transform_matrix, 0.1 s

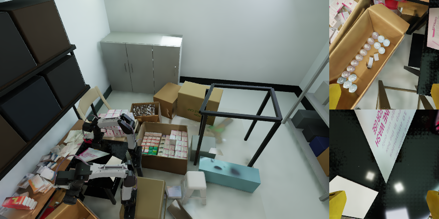R 302 -224 163, 17 2 -98, 2 -100 -2, 86. L 274 225 331, 47 -2 -88, 0 -100 2, 94. Camera -229 623 1300, -1 -74 -67, -100 1 0
right matrix: 0.985 0.020 0.171 0.302 0.016 -1.000 0.024 -0.224 0.172 -0.021 -0.985 0.163; gripper: 0.086
left matrix: 0.881 -0.005 0.474 0.274 0.005 -1.000 -0.019 0.225 0.474 0.019 -0.880 0.331; gripper: 0.094

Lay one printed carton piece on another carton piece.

right matrix: 0.994 0.021 0.110 0.306 0.019 -1.000 0.015 -0.222 0.111 -0.013 -0.994 0.134
